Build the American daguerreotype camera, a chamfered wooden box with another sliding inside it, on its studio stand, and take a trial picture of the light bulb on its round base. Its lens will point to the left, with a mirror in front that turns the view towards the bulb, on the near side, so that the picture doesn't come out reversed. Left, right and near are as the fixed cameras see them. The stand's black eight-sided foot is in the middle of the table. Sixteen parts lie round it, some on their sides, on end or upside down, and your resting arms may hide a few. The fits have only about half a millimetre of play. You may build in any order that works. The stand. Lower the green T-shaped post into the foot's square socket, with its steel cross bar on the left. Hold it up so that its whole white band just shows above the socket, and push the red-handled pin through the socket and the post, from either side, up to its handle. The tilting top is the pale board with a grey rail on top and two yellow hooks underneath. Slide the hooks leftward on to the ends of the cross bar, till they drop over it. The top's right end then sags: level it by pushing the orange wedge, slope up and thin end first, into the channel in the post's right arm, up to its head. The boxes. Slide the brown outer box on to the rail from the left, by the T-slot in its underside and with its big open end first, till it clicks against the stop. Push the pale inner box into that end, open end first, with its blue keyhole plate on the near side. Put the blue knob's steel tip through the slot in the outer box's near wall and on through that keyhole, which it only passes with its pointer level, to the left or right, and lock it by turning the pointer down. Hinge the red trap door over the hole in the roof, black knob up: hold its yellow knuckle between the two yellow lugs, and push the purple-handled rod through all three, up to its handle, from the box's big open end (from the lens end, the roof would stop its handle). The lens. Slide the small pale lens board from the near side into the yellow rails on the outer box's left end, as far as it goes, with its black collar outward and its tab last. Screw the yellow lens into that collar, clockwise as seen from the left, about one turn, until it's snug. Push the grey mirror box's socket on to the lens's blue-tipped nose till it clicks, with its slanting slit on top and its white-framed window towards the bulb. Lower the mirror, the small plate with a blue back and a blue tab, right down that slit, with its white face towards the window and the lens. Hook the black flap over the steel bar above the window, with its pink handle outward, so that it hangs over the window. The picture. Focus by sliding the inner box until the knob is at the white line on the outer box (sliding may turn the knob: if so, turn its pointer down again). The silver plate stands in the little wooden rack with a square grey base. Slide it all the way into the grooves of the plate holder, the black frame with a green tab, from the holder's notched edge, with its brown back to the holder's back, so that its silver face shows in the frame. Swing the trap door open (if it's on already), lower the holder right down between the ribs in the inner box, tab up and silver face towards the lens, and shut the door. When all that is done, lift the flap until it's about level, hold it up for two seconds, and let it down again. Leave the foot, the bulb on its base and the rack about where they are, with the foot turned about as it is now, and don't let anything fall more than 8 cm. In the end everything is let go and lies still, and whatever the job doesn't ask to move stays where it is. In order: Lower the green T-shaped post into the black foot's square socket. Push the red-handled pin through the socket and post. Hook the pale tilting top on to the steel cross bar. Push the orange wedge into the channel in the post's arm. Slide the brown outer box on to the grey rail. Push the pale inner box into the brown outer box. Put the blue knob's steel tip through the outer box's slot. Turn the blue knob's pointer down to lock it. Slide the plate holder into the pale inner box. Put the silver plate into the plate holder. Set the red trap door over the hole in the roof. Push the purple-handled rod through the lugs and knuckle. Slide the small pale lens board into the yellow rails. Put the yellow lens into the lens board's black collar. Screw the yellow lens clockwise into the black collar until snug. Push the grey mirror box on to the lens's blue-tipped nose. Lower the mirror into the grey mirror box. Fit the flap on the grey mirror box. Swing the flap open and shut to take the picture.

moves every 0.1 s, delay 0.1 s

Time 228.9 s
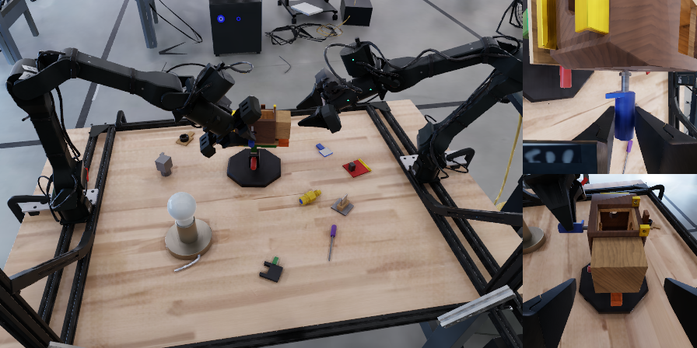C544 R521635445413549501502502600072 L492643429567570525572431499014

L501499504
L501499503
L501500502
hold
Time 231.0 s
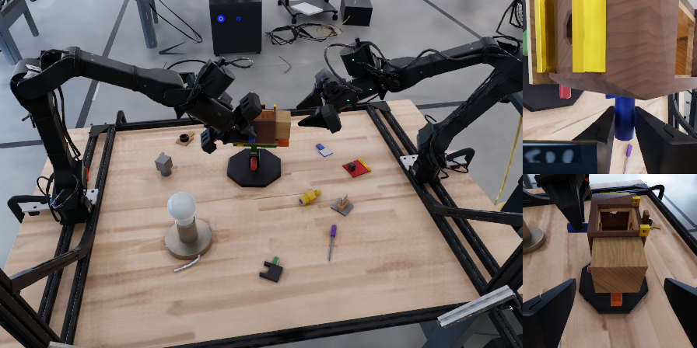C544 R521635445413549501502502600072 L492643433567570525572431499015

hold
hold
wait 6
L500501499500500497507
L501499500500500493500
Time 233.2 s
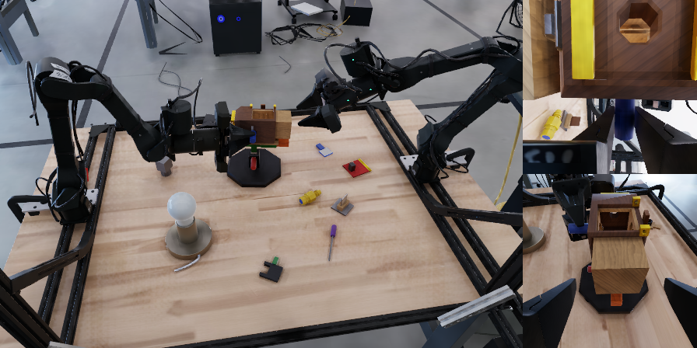C544 R521635445413549501502502600072 L493642433597505524505400500015

L500500500499500497514
L499501500500500500510
L500501500500500506506
L500501501500499510500
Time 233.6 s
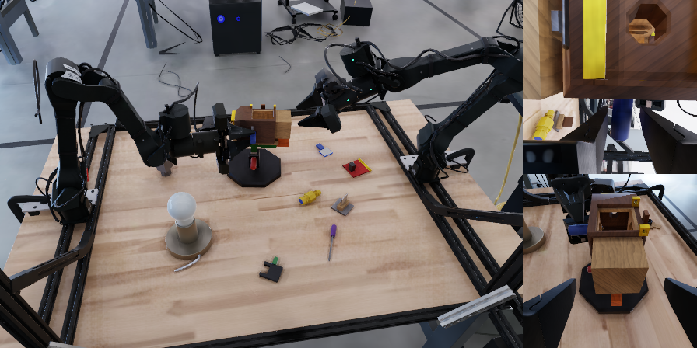C544 R521635445413549501502502600072 L493642433597503524503400500025

L500501501500499515500
L499501500500500519500
L499500500501500520500
L499502500501500520500
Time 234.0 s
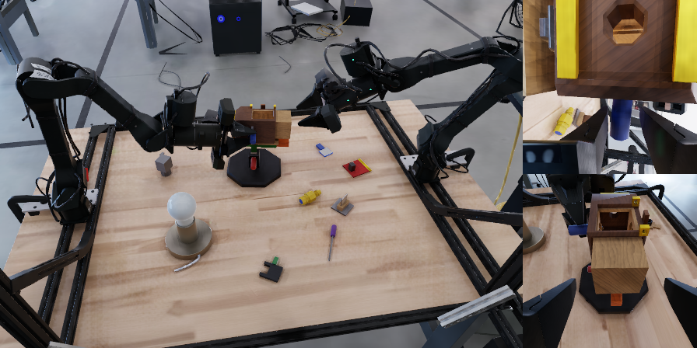C544 R521635445413549501502502600072 L493642433594524524525403500025

L500501500501499520500
L499501501500499520500
L499501501500499520500
L499501500500500520500
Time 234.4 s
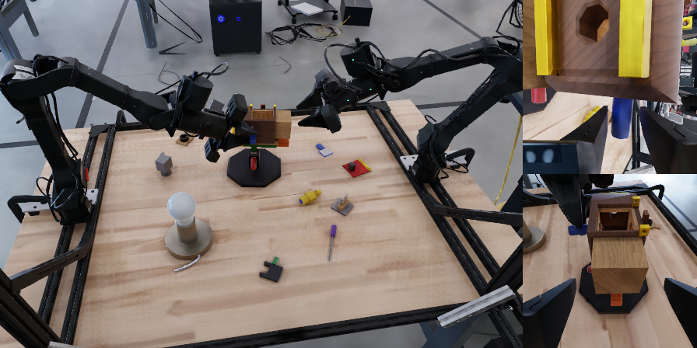C544 R521635445413549501502502600072 L493642433582552524554416499025

L499501500501500518500
L499502500500500517500
L500502500500500511495
L500501500500500505495
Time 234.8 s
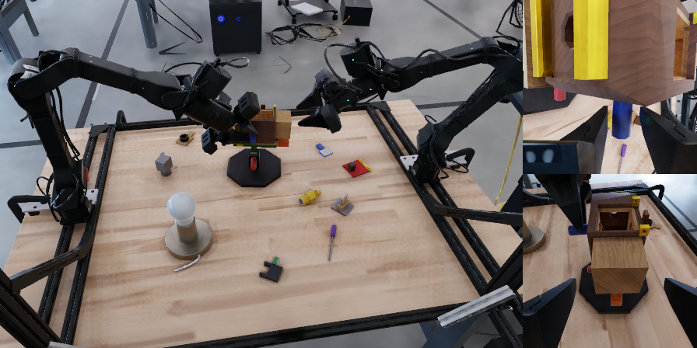C544 R521635445413549501502502600072 L492643433568569524571430498023

L500501500500500502494
L499500500500499501494
L500501500500499498494
L500501500500500495494
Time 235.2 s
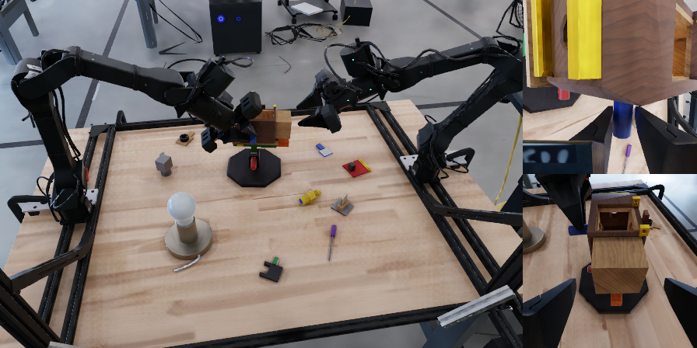C544 R521635445413549501502502600072 L492643433568569524572430498015

L500500500500500488494
L500499500500500484495
L500500500500500481495
L499500501499500480507
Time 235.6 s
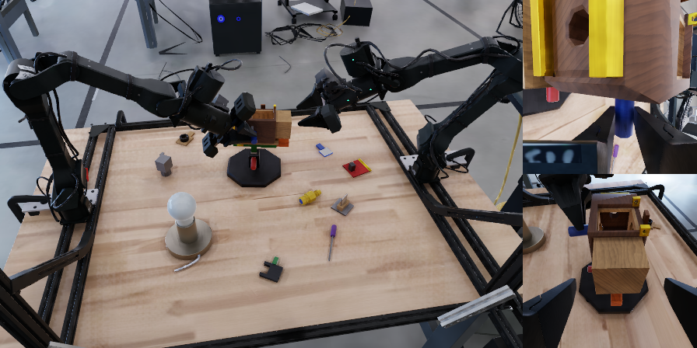C544 R521635445413549501502502600072 L493643433579557525559419498014

L499500500499500480500
L499500500499500481500
L499500500500500481500
L500499500499500480500
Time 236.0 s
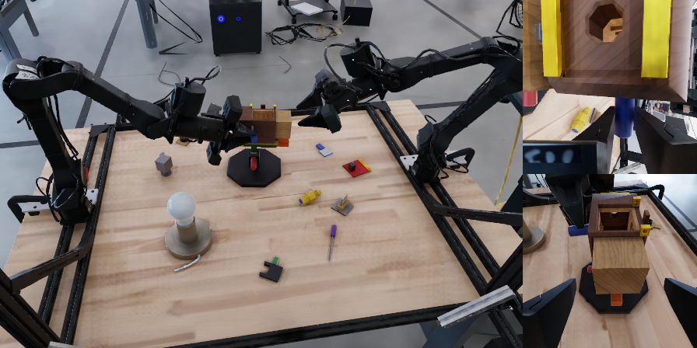C544 R521635445413549501502502600072 L493642433591533524535406499015

L499501500499500480500
L499499500500500480500
L498500500500500486500
L498500500500500490500
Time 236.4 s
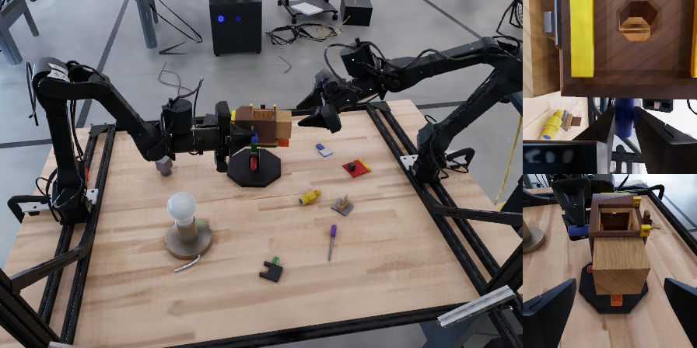C544 R521635445413549501502502600072 L493642433597505524506400500015

L499501500499500495500
hold
hold
hold
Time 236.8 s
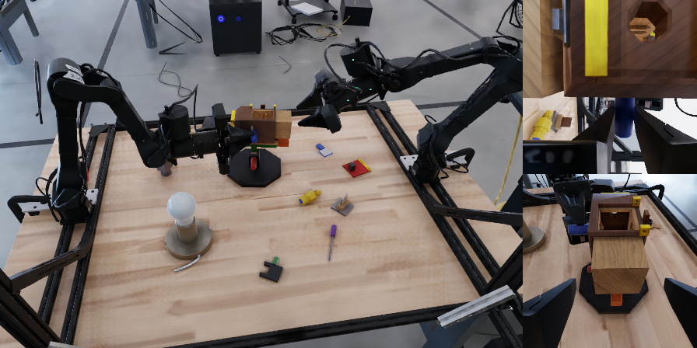C544 R521635445413549501502502600072 L493642433597501524501400500015

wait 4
L499500500
L498500500
L497500499
L497500500
L497501500
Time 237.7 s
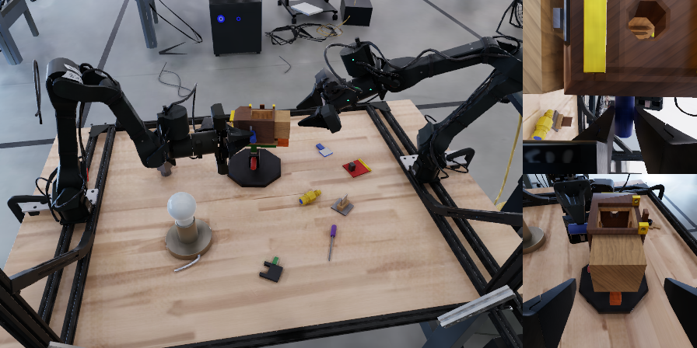C544 R521635445413549501502502600072 L492642433597501524501400500015

L498500500
L498500500
hold
hold
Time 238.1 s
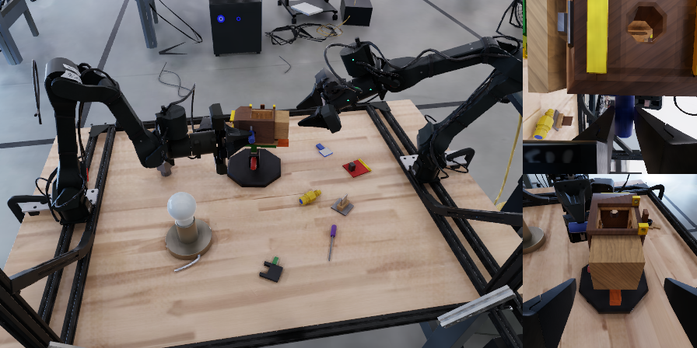C544 R521635445413549501502502600072 L491642433597501524501400500015

hold
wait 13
L500500500500500501514
L500500500500500501512
L500500500500500500508
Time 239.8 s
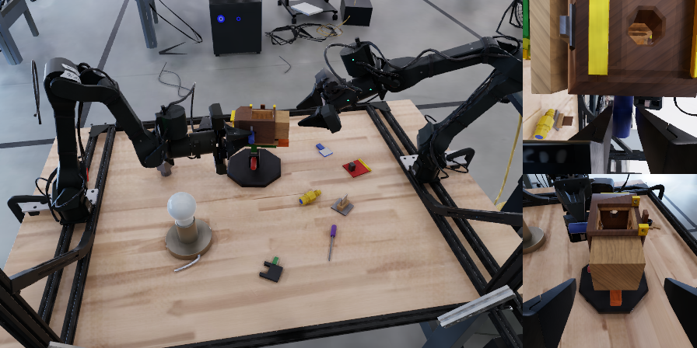C544 R521635445413549501502502600072 L491642433597502524502400501022

hold
hold
hold
L499499500
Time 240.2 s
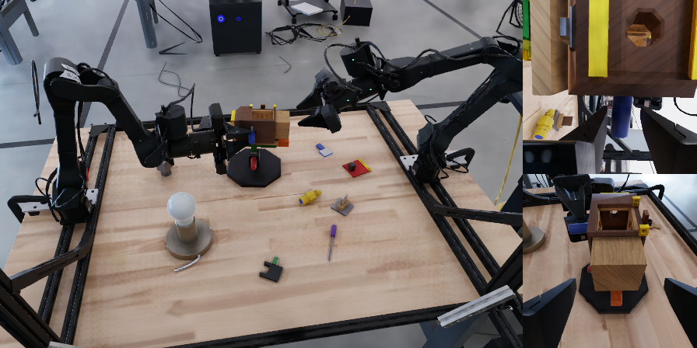C544 R521635445413549501502502600072 L491642433597502524502400501026

L497501499
L488501496
L481499494
L481487490498499502500
L485476487496498504500
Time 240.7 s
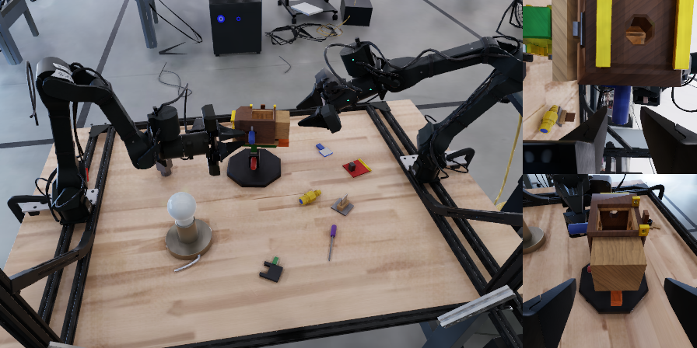C544 R521635445413549501502502600072 L485639431597501524501400500026

L494465481492496507500
L501460478489495510500
L505459473487494511500
L504464473486493511500
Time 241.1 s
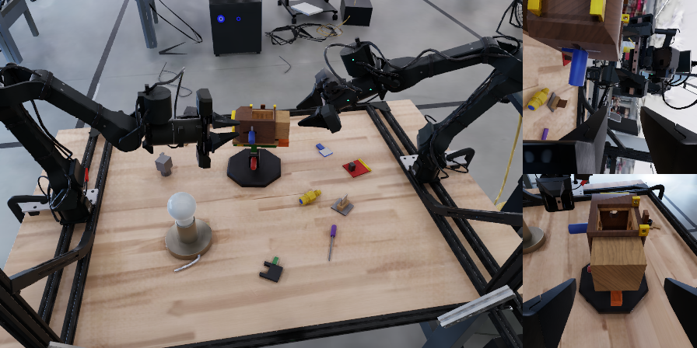C544 R521635445413549501502502600072 L485625422594518528515402514026

L505473472486493512530
L505477472486493512530
L505484471486493512519
L506489471485493512500
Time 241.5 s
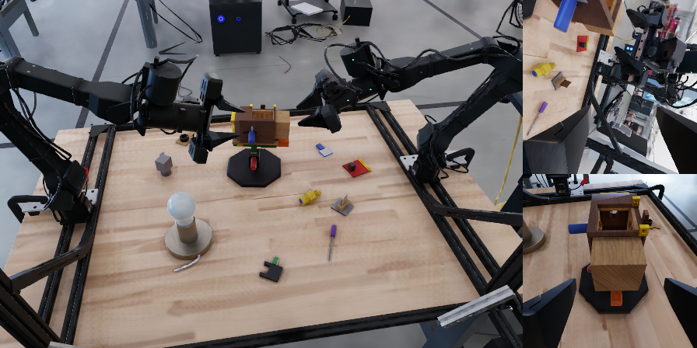C544 R521635445413549501502502600072 L487616410586539532528410534055

L506495471486493512500
L506498471486494512500
L506505470486494512500
L506509470486493512500
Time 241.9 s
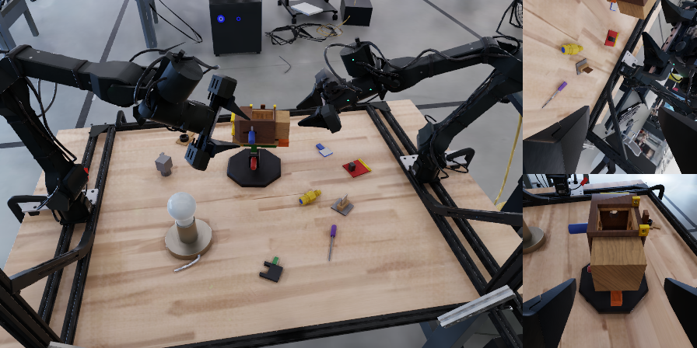C544 R521635445413549501502502600072 L489615400576557531537422551055

L506514470486493512500
L506516470485493511500
L506521472486494511500
L506525472487494511500
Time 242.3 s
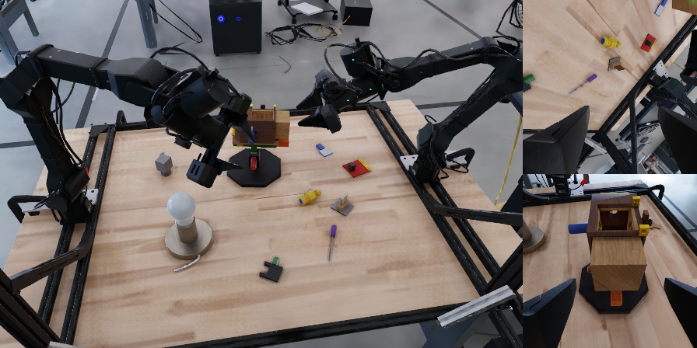C544 R521635445413549501502502600072 L491623386561575524542443571055

L504518481491496508500
L503519482492496507500
L504525481491496508500
L504526479491497507500
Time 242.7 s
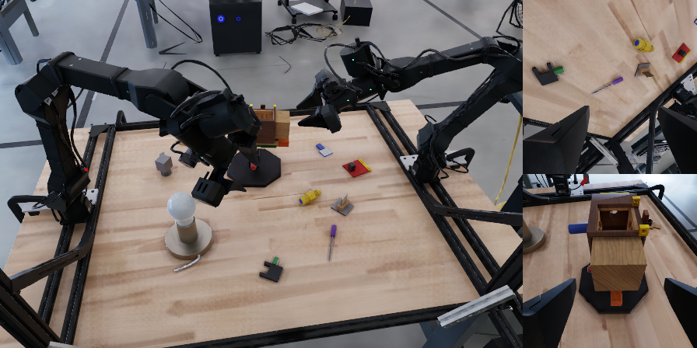C544 R521635445413549501502502600072 L493632378550584518543457579055

L504527481491496507500
L505529482492496507500
L505530481491496507500
L504531482492497507500
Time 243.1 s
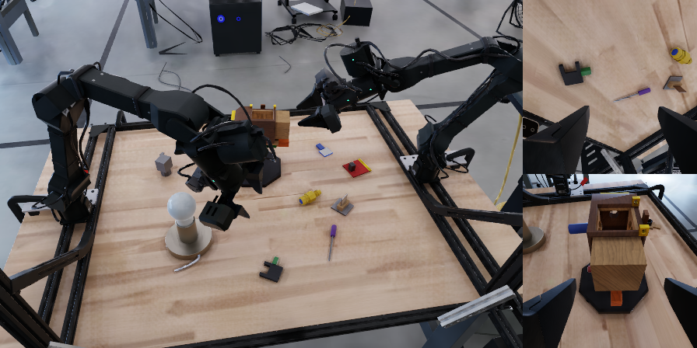C544 R521635445413549501502502600072 L494642372542590511542470585055

L504532482492497506500
L504533484493497506500
L503531486494497505500
L503526489495498504500
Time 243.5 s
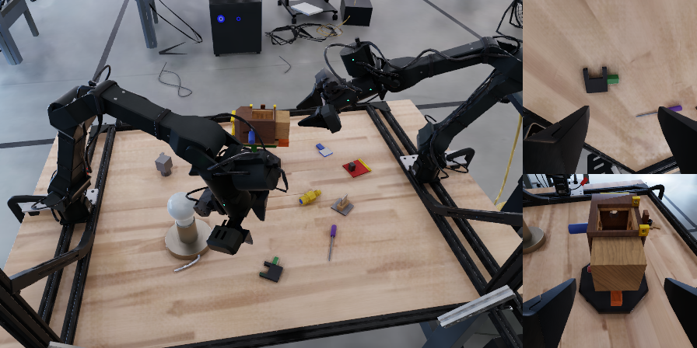C544 R521635445413549501502502600072 L495657365533594503540484590055

L502522492496499503500
L501518494497499503500
L501514495498499502500
L500509496
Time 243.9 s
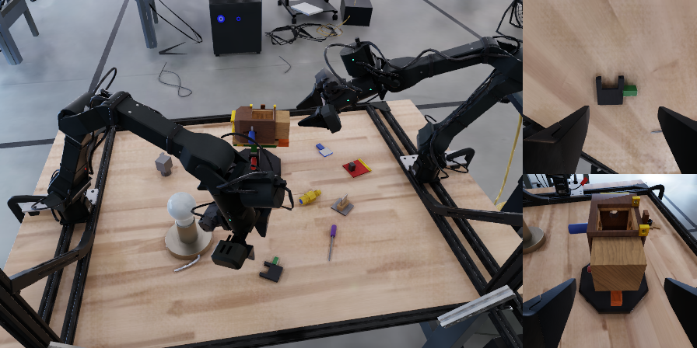C544 R521635445413549501502502600072 L496664362529596500539488591055

L501508497499499501500
L501507497
L501506497499500501500
L501504498
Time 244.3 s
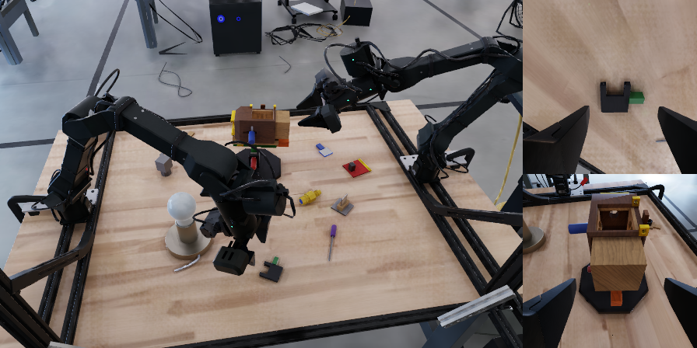C544 R521635445413549501502502600072 L496667361528596499538490592055

L501504498
L500505498499500500500
L500505498
L500503499
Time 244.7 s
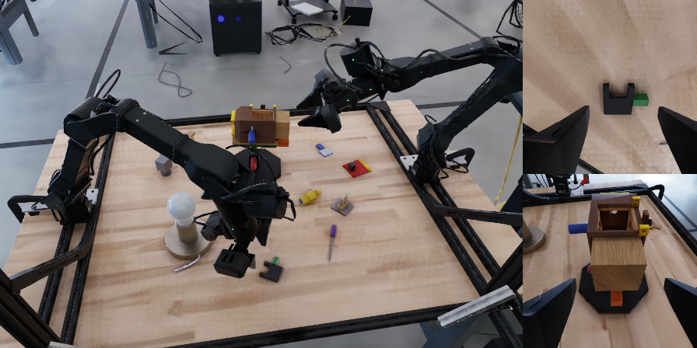C544 R521635445413549501502502600072 L496669360528596498538491592055

L500502499
hold
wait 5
L501505500499500501500
L503509500
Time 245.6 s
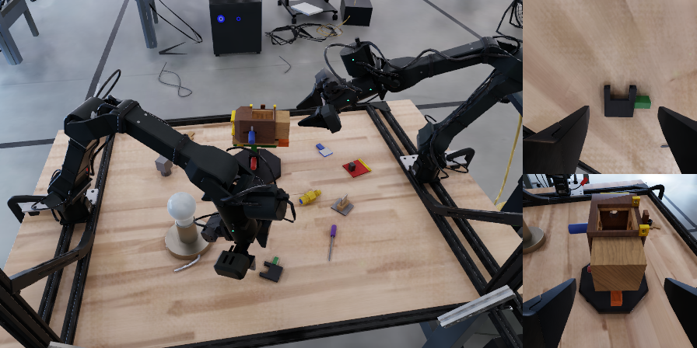C544 R521635445413549501502502600072 L496670360528596498538491592055

L504513499
L505514499
L504513499
L503510500
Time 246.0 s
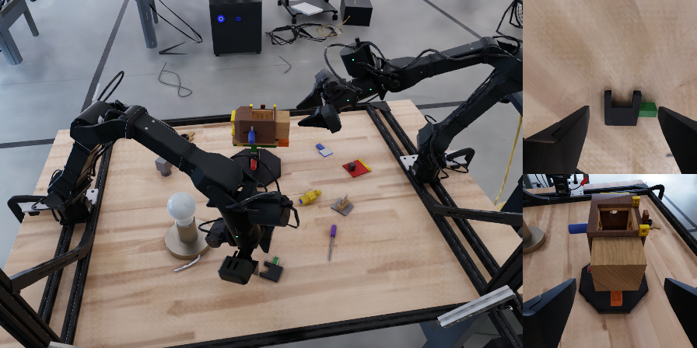C544 R521635445413549501502502600072 L498675360527596497538492592055

L502508501
L502506500
L501506500
L501505500
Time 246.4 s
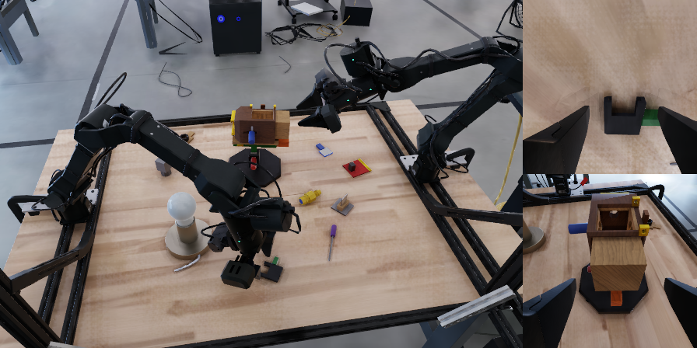C544 R521635445413549501502502600072 L499678360527596497538492592055

L501504499
L501504500
L501503500500500500460
L501503499500500500460
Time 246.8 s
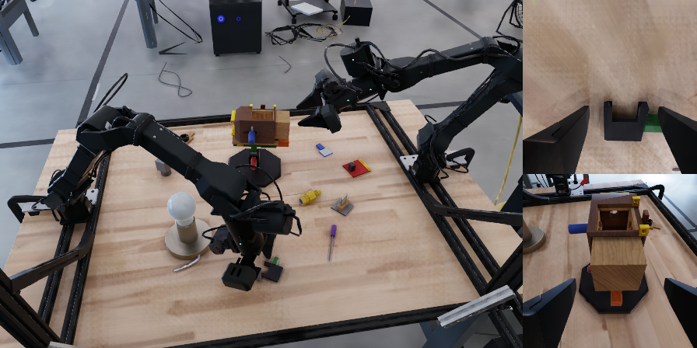C544 R521635445413549501502502600072 L499680360527596497538492592043

L500503501501499500460
L500501501501500500466
L500501500500500500466
L499501500500500500466
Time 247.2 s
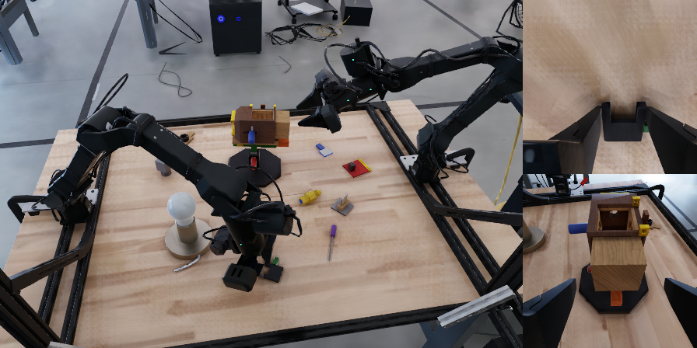C544 R521635445413549501502502600072 L500680360528596497538492592035

hold
hold
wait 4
R499496495499502500500 L500498501
R498493491498503501500 L499495500
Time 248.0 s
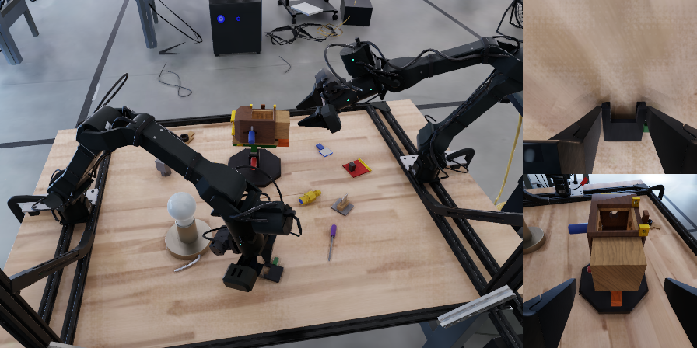C544 R520635444413549500501502600072 L500680360528596497538492592035

R498492489498504502500 L500493500
R498493490498505502500 L501490500
R498492488498504502500 L502488501
R497493489497504502500 L501487501501500499490
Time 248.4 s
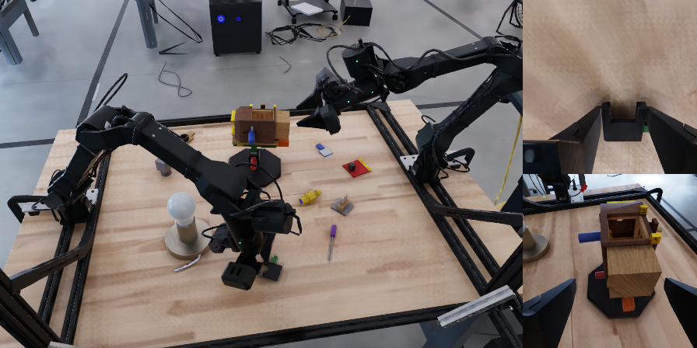C544 R519632440412547505508504600072 L499678360527596497538492592035

R497493489497504502500 L501488501
R497493488497505502500 L502488501
R498492487497505502500 L502488501501500498490
R498494490498504502500 L501489501
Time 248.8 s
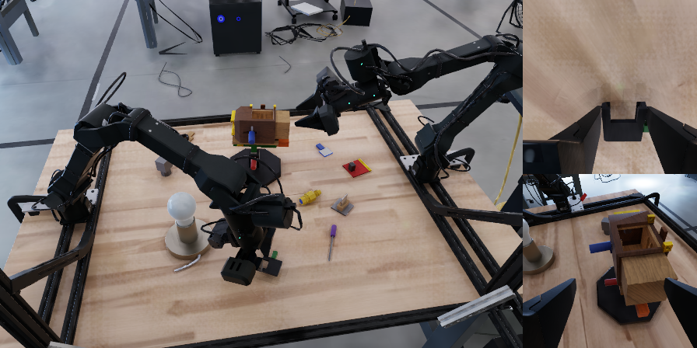C544 R518629435411545508513508599072 L499674361527596499537491592035

R498494489498504502500 L501488502502500497490
R498495489497505502500 L501487504503500496490
R497494487497505502500 L501487506503499496490
R497495487497505502500 L501486506503499497490
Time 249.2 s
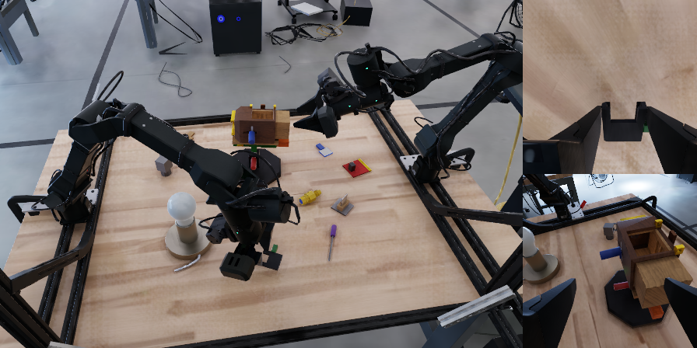C544 R518627431411543511518511598072 L499670362530595502537487592035

R497493487497504503500 L501486505503500497490
R497495487497504502500 L501486506504500496490
R497496489497504502500 L500486505503500496490
R497496488498504502460 L500487506504499496490
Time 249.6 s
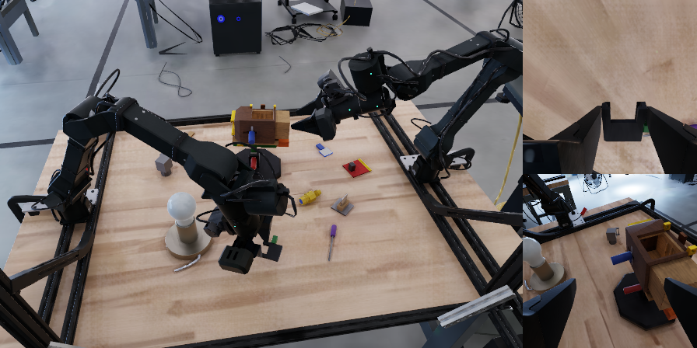C544 R516624424410541515523516596072 L499665365534594507536480591035

R498497488497505502460 L501486507504499496490
R497496487497505502469 L501487508505499496490
R497496487497505502489 L500487507504500496490
R497496486497505502500 L500486507504500495490
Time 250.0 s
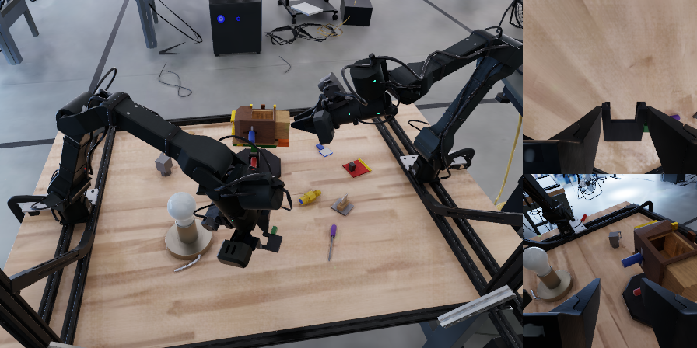C544 R515623420410539519528519594031 L499662367537592512534474590035

R497496486497505502500 L500485507504500495490
R498497488498504502500 L500488506504499496490
R498499488498504502500 L501488506504499496490
R497498488497504502500 L501487507504500496490
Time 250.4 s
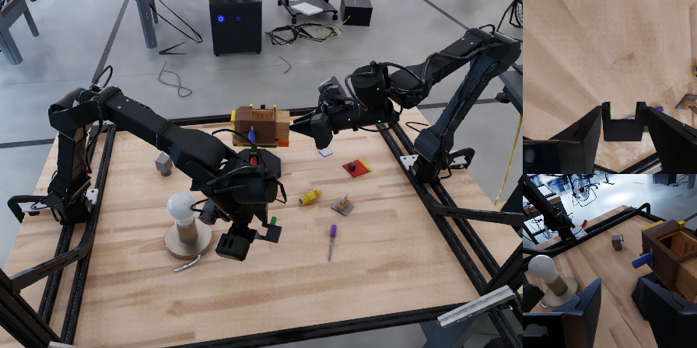C544 R514621415410537524533523591030 L498657370542589518532467589035

R497497487497505502500 L500487508504500496490
R497497486497505502500 L500487508505499496490
R497498486497505502500 L500487507505499496490
R497497487497505502500 L500486507504499495490
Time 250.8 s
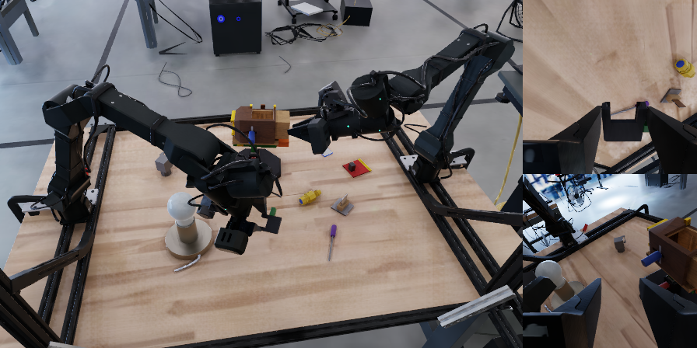C544 R513620408411535528539528588030 L498653374546585525529459586035

R498498490498504502500 L500489506503500496490
R498499489498504502500 L500489507504500496490
R497500487497504502500 L500488507505500496490
R497499486497504502500 L500487507505499495490
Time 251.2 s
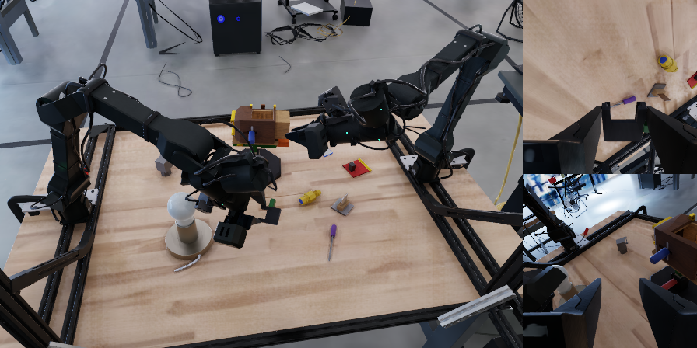C544 R512619403411533533543532585030 L498649377550581529527453584035

R497500486497505502500 L500487507504499495490
R497500486497505503500 L500487508504499496490
R497501486497505503500 L500486508505500496490
R499501491499503501500 L501490505503500497490
